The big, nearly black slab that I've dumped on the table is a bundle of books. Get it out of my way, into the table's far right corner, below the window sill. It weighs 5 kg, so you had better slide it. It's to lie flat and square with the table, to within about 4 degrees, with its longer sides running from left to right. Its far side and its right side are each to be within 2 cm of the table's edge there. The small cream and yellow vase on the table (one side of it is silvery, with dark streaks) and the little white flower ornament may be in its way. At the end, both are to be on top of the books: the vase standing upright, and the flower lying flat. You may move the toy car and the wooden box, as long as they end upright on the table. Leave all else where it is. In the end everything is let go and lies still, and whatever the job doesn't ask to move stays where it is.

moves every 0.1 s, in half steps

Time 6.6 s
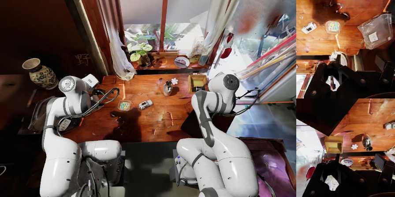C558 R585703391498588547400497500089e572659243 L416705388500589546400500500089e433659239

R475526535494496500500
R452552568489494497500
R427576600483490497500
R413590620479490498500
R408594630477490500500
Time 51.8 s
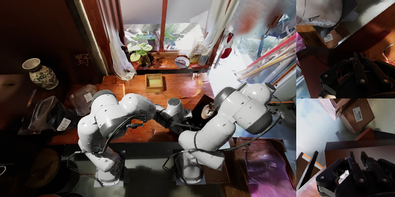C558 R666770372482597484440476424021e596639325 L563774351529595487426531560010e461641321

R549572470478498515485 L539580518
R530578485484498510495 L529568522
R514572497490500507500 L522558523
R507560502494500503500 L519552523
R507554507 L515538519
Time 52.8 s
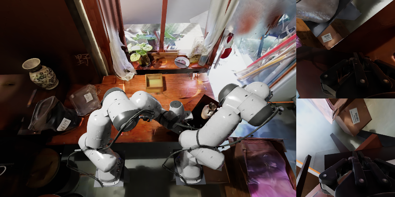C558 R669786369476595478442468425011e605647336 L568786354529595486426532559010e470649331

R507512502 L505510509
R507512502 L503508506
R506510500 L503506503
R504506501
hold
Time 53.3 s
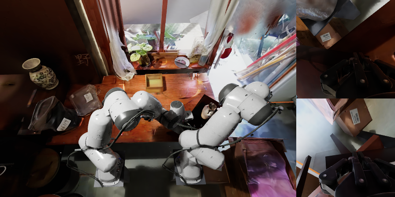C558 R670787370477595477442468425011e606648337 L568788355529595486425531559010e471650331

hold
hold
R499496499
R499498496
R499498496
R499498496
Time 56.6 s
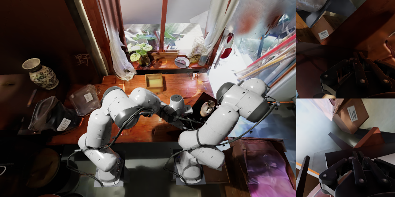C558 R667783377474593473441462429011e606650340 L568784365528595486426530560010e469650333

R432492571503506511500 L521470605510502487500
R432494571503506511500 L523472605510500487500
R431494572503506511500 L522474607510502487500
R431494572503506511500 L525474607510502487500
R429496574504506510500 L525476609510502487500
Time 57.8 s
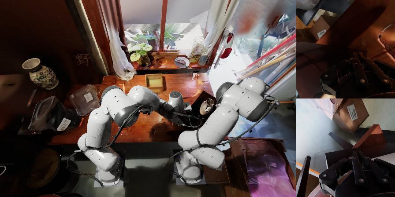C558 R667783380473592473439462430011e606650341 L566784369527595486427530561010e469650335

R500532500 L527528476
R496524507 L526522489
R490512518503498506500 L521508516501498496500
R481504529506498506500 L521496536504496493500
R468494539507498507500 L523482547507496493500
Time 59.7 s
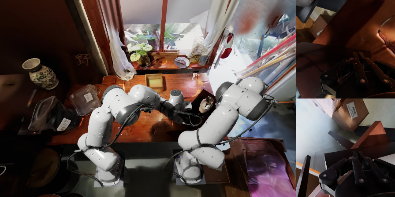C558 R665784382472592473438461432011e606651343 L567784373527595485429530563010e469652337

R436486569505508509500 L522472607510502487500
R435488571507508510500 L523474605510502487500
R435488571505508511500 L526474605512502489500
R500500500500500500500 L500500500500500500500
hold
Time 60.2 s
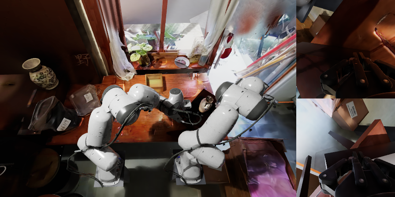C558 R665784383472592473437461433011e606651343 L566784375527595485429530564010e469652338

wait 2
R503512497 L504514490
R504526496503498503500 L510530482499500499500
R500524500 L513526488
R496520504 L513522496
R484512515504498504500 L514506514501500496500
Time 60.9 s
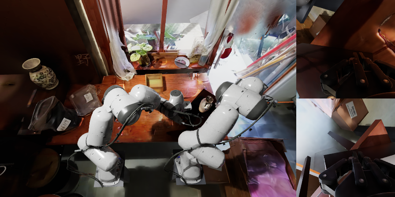C558 R665786382471592472437460433011e606652344 L568786374527595485429530564010e470653338

R475504524506498506500 L519494531503498494500
R464494535508500509500 L526478544506498492500
R451486544510500510500 L534466561509496489500
R448484547508500511500 L531464567509496489500
R447484548508500511500 L530462574510498487500
R445482553508502511500 L528462581510498487500
R444482557508502511500 L527460588510500487500
R442480558508504511500 L525458595510500487500
R441480562507506510500 L523458602512502489500
R439480564507506510500 L523458605512502489500
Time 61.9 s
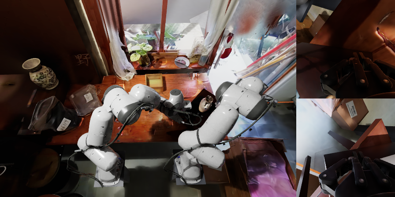C558 R665785383471592473437460433011e606652344 L567786375527595485430530565010e470653339

R438480565507508510500 L522458607513502490500
R438480565507508510500 L523460608513502490500
R436480567507508510500 L523462608513502490500
R436480567507508510500 L525464607513504490500
R434480567507510510500 L526466605513504490500
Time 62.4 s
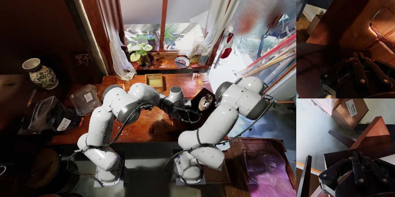C558 R664785384470592474436460434011e606652344 L566785380525596486431528567010e469653339

R434482567507510510500 L526468605513504490500
R434482567507510510500 L528470604513502490500
R432484568507510510500 L529472605513502490500
R432484568507510510500 L529474605514504489500
R431484569507510510500 L529474608516504490500
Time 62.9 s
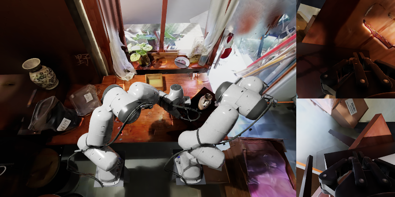C558 R664784386470592474433460437011e606652344 L565784385523596487433525569010e469653340

R431486569507510510500 L530476607516504490500
R500500500500500500500 L500500500500500500500
L500500500500500500500
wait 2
R501510499501500501500 L503516492499502499500
R504522496503502503500 L506530483496502499500
R500520500 L509528489
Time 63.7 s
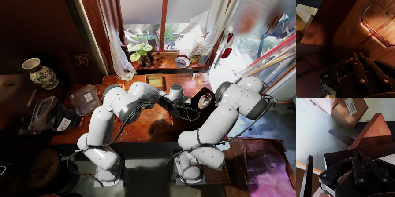C558 R663785386469592474433460437011e606652344 L564785385522597487433524570010e470654341

R494518506 L513522496497502497500
R484510515506500503500 L517506512500500494500
R475504524507500504500 L522492526503500492500
R461494535507502507500 L530476540504498490500
R448486544508502509500 L540462556509498486500
R448484547508502509500 L538462563510498487500
R445484550508504509500 L537460567512500489500
R445482553508504509500 L535460574512502489500
R442482555508506509500 L534458581513502490500
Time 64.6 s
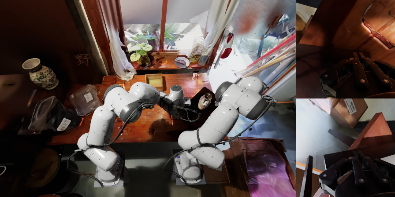C558 R663786386469592474433460438011e607653344 L565786385522597487433525570010e470655341

R442480558508508509500 L532458588513504490500
R439480561508508509500 L531456595514504492500
R438478562508510509500 L531456601516504490500
R436476567508510509500 L532456608516504490500
R435476568508510509500 L532458611517504489500
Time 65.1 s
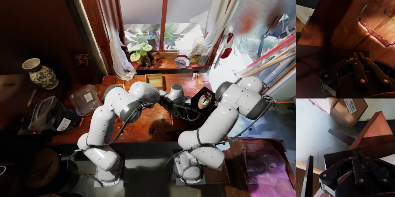C558 R663785386469592475432460439011e607653344 L564785387520597488434523572010e470655342

R435478568508510509500 L533460610517506489500
R435478565508510509500 L535462605516508490500
R435478562507510510500 L535466603516508490500
R435480562507510510500 L536468601516508490500
R435480562507510510500 L536468601516508490500
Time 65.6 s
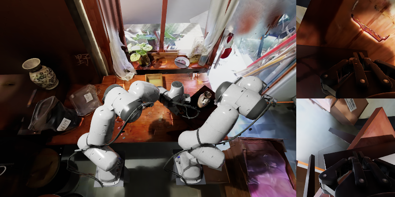C558 R662785388468592477430461440011e606652344 L563784392518598490436520574010e470656342

R435482562507510510500 L538470603517508489500
R434482561507512510500 L539470604517508489500
R432482562505512509500 L538472605517508489500
R432484562505512509500 L538474605517508489500
R432484562507510510500 L539474607519508490500
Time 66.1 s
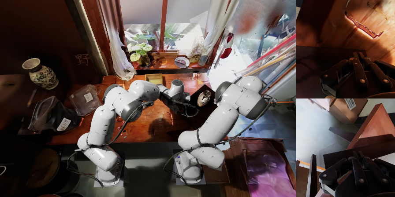C558 R661784390467592478428461443011e606652344 L562784396516598491438517576010e470656343

R432484562507510510500 L540474605519508490500
R432484562507510510500 L540474605519510490500
R434486561505510509500 L543476606517510489500
R500500500500500500500 L500500500500500500500
hold
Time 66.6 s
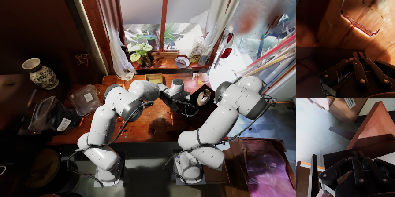C558 R661784391467592479427461445011e606652344 L561784398515599493438515577010e471657343

hold
hold
hold
R495512491501494501500 L507516485494498494500
R489524483501490501500 L515530469489496491500
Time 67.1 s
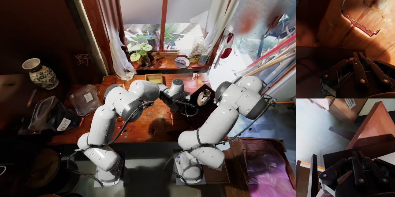C558 R661784390467592479427461444011e606652344 L562784398516598492438516576010e471657344

R485522487501490501500 L519528476489496491500
R483518494501492501500 L519520485493500493500
R476508504 L520504506496500493500
R466502513501496504500 L522490520500500492500
R453494523503498506500 L530474535503500489500
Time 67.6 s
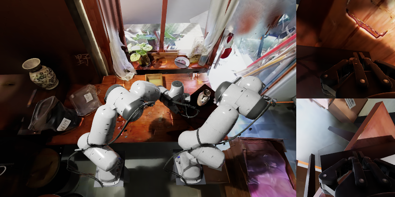C558 R659786389467592478429460442011e606652344 L563787396518598491437518575010e472658344

R439484531504498510500 L540462550506498486500
R436484534505500509500 L538460557509500486500
R434482535505502509500 L537460564510502487500
R433480540505502509500 L535458571510504487500
R430480542505504509500 L534458578512504489500
R428478544505506509500 L532456585513506490500
R426478547505508509500 L532456591514508492500
R424478548505510509500 L532456597514508492500
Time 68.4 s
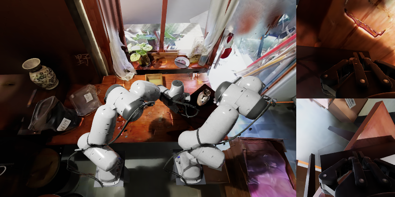C558 R659786390467592478429460442011e606652344 L563786397517598491438518576010e471658344

R424476551504510507500 L531458601517510492500
R424476551504512507500 L532460602517510492500
R424476551505512509500 L533462601517510492500
R500500500500500500500 L500500500500500500500
hold
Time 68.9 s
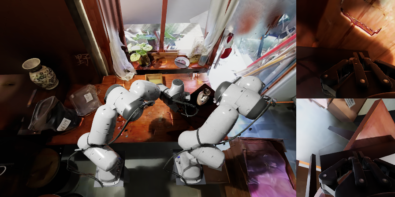C558 R659785390466592479427460444011e606652344 L562786399516598492438516577010e471658345

hold
hold
R503506497 L503506492497500497500
R506514494500494500500 L503512483493498496500
R500512500 L507510487493498496500
R496512504 L511508495493500496500
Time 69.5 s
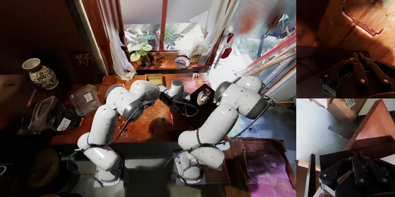C558 R658785390466592478428460443011e606652344 L563786398517598492437517576010e472658345

R484508512501496501500 L517500509497500494500
R471504519503498503500 L522492520500500492500
R457494527503498506500 L530478535504500490500
R443486536503498509500 L540464550507500487500
R440484538504500507500 L538464557507500487500
R440484541504502507500 L537462564510502487500
R437482544504504507500 L535460571512504489500
R435480545504506507500 L535460580513506490500
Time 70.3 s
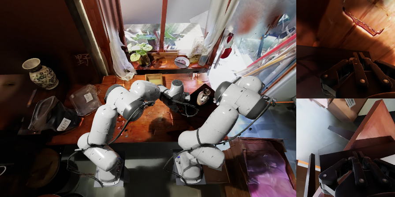C558 R658786390466592478428460443011e606652344 L563786398517598492438517576010e472659345

R434480550504508507500 L534458587514508492500
R431478552504510507500 L532458594514508492500
R430478554504512507500 L532458600516510493500
R430478554504512507500 L532460602516510493500
R428476555504512507500 L532462602517510492500
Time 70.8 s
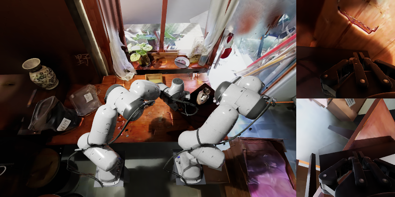C558 R658785391466592479427460444011e605652344 L562785401515599493439515578010e472659345

R428478555505514509500 L535464603517510492500
R428478555505514509500 L535466603517510492500
R428480555505514509500 L536468604519512493500
R428480555505514509500 L536470604519512493500
R427482557505514509500 L538472605519512493500
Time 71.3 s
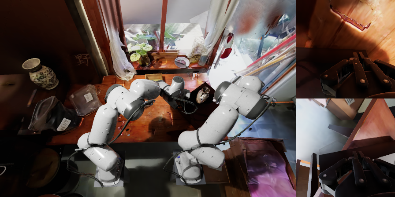C558 R657784393466592480426461446011e605652344 L561784405513599494442512581010e472660346

R427482557505514509500 L540472605520510492500
R428482558505514509500 L540474605519510490500
R428484558505516509500 L542474604519512490500
R430484557505516509500 L543474603520512492500
R430484557505516509500 L545476604520512492500
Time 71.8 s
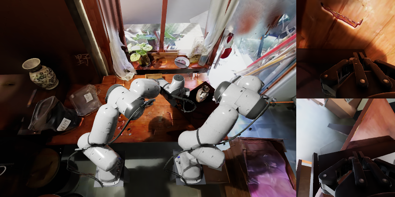C558 R656784394465592481424461449011e605651344 L560784410511599497445509583010e472661347

R430484557505514509500 L545476604520512492500
R500500500500500500500 L500500500500500500500
hold
hold
hold
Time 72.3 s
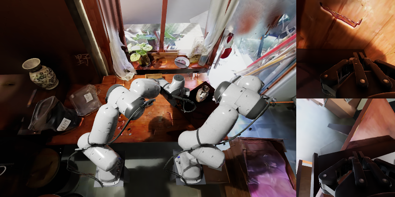C558 R656784394465592482423460450011e605651344 L560784411511599497445508583010e472661347

hold
R486512486500494500500 L505514485492496497500
R472524471500490500500 L512526469482492495500
R469522477500490500500 L515524475483494494500
R471514487500494500500 L516518488487498496500
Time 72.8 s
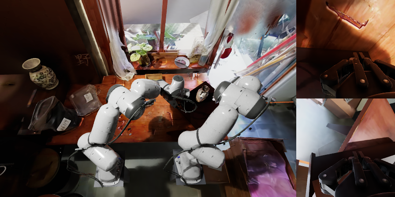C558 R653787392465591480425460447011e605651344 L561786408513599493442513581010e473662348

R469500502 L517504506493500496500
R460494513501498501500 L521494522497500494500
R447484523504500504500 L526480533500500492500
R433474534506500506500 L532472539504500490500
R431472535506502506500 L532472547504502490500
R430472540506502506500 L530470554506504492500
R428470541506504506500 L530470563507504493500
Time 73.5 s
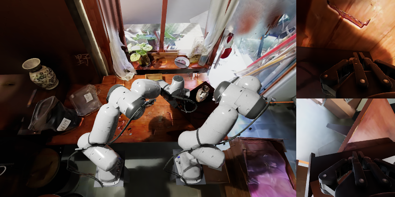C558 R653787392465591480425460447011e604651344 L562786408513599493442514580010e473663348

R426470544506506506500 L528468570509506495500
R424468548506508506500 L528468578510508493500
R423468549506510506500 L527466585511510495500
R423468552506512506500 L528466590514510495500
R423470552504512507500 L529468594514512495500
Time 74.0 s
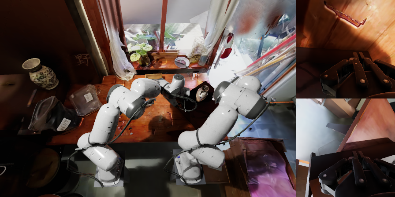C558 R652786393465592481425460448011e604651344 L561785410512599493444512582010e473663349

R424470554504514507500 L529470594516512493500
R424470554504514507500 L532470594516512493500
R500500500500500500500 L500500500500500500500
L500500500500500500500
hold
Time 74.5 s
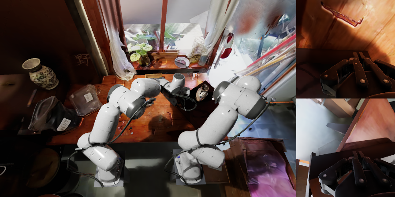C558 R651786393465592481424460448011e603650343 L561785411511599493445512583010e473664349

hold
hold
R503506497 L500508492497498497500
R506510494499498499500 L500516486493494496500
R500510500 L504512490493494496500
R496508504 L507508496494496497500
